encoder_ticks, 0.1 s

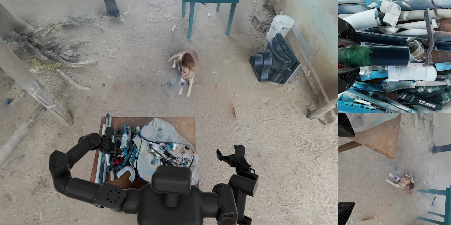R joints 22 -13 -31 -153 1 72 47, 373 -336 233, 78 23 -58, 27 -96 -1, 105. L joints -89 78 -112 -98 126 50 33, 353 403 89, 8 -5 -100, 5 -100 6, 39. Camera -86 -3 1465, 50 3 -87, 4 -100 -1
2296,1903,1693,308,2057,2867,2584,105,1030,2932,773,937,3479,2622,2422,39

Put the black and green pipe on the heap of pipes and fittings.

2296,1903,1693,308,2057,2867,2584,105,1037,2926,769,944,3467,2613,2415,0
